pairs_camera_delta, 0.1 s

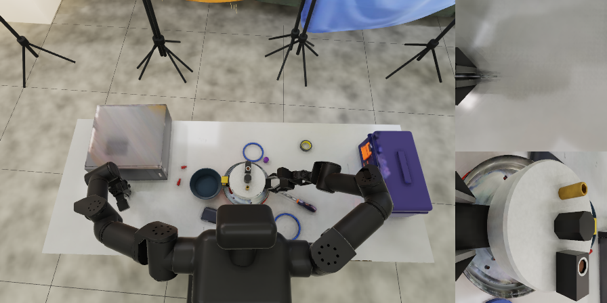R 212 160 1340, -70 23 67, 6 -92 38, 52. L -527 217 1415, -1 37 93, -89 42 -17, 8. Camera 1404, 0 -38 -92

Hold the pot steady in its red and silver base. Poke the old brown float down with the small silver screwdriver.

R: grip=-41 | L: position x=+0 y=+0 z=+0 rotation rx=+0.0 ry=-0.1 rz=-0.3 grip=-8
